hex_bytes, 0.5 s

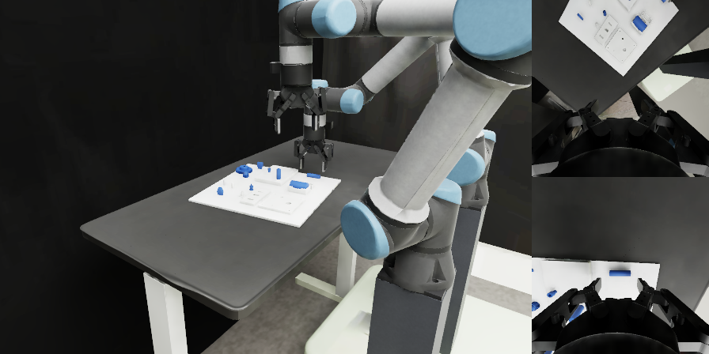R 167 477 1312, 1 100 -1, 91 -1 -42, 72. L 74 239 931, 3 100 -3, 98 -2 22, 85. Camera 527, 0 37 93, 100 0 0

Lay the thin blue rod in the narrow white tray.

836802826800800800282800800800800800800005
